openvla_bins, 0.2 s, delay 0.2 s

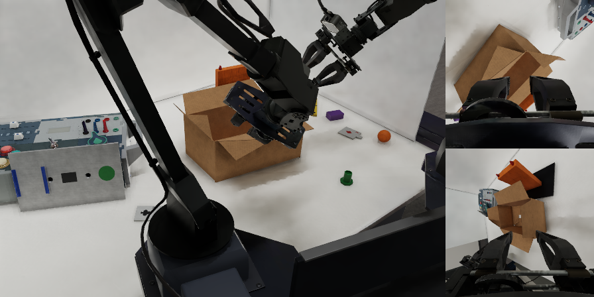R 204 -169 931, -71 59 38, 66 39 64, 52. L 43 -42 767, -34 13 93, -80 -56 -21, 27. Camera 586, 0 -83 -56

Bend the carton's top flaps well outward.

128 128 128 128 128 128 202 116 124 130 123 135 100 100
